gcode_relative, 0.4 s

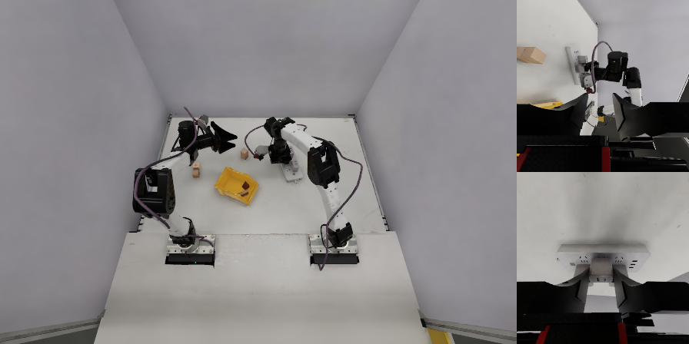R 408 -121 72, 0 -1 -100, 97 24 0, 48. L 392 130 235, 51 -83 -23, 4 -24 97, 54. Camera -184 18 974, 49 0 -87, 0 -100 0

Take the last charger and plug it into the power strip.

T1 G91 G1 X1.2 Y0.0 Z-4.0 A1.6 B0.3 C0.0 S3.9
T2 G91 G1 X0.0 Y0.0 Z0.0 A0.0 B0.0 C0.0 S54.0
